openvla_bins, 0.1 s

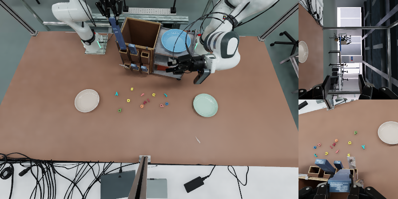R -188 -409 615, 8 72 69, -97 -9 21, 33. L 96 -162 583, -99 14 -7, 2 -32 -95, 56. Camera 930, 1 -32 -95

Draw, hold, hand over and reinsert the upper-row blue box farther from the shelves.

128 127 130 128 128 128 95 128 128 128 128 128 128 161
